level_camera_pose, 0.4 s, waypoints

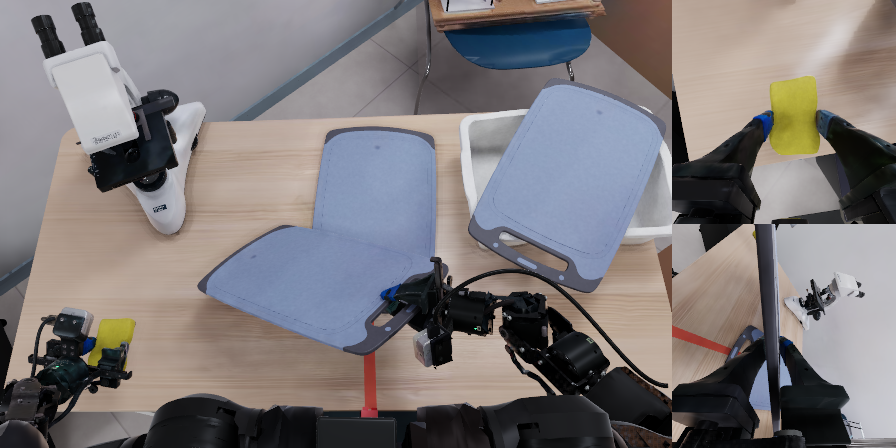R 29 793 226, -91 32 26, -12 -80 59, 7. L -435 906 187, 10 81 58, 99 -1 -16, 51. Camera 994, -5 91 40, 100 6 0
R507698306409532526488420559007 L391727297510581558599499484051

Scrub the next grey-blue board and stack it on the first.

R507694304409532526502441581000 L391727297510581558599500484010
